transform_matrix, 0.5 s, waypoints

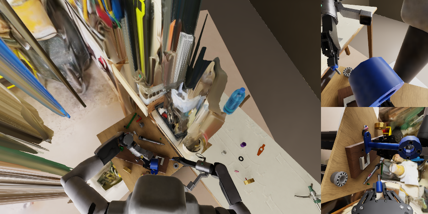R 295 -73 60, 30 88 -38, 14 35 93, 13. L 249 48 14, -43 -64 -63, -84 55 1, 19. Camera 37 12 1202, 47 2 -88, 5 -100 1
right matrix: -0.943 0.138 0.303 0.295 0.332 0.350 0.876 -0.073 0.015 0.926 -0.376 0.060; gripper: 0.013
left matrix: -0.337 -0.835 -0.434 0.249 -0.532 0.550 -0.644 0.048 0.777 0.014 -0.630 0.014; gripper: 0.019

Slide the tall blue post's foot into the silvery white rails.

right matrix: -0.961 0.071 0.268 0.298 0.274 0.397 0.876 -0.062 -0.044 0.915 -0.401 0.056; gripper: 0.000
left matrix: -0.384 -0.786 -0.485 0.247 -0.502 0.619 -0.604 0.044 0.775 0.012 -0.632 0.014; gripper: 0.000
